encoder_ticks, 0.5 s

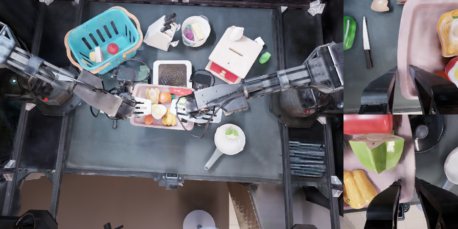R joints 14 14 -1 0 76 113, -110 -56 132, 0 0 -100, -15 -99 0, 17. L joints -21 0 19 10 75 -116, -89 149 133, 20 0 -98, 1 -100 0, 17. Camera -243 5 866, 19 1 -98, 5 -100 0
2207,2203,2040,2045,2914,3337,17,1809,2051,2263,2167,2899,731,17

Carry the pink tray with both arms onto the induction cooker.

2103,2119,2153,2046,2882,3189,0,1926,2068,2239,2178,2894,796,0
